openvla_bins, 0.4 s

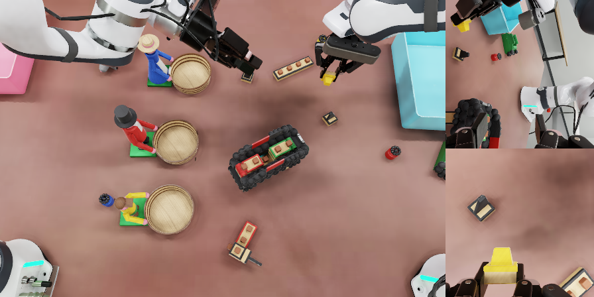R 293 -204 927, -11 53 84, -97 -24 2, 31. L 66 -181 745, 85 50 17, 20 -1 -98, 52. Camera 896, -2 -36 -93

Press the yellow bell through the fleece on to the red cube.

99 134 97 136 127 164 0 128 128 128 128 128 128 151
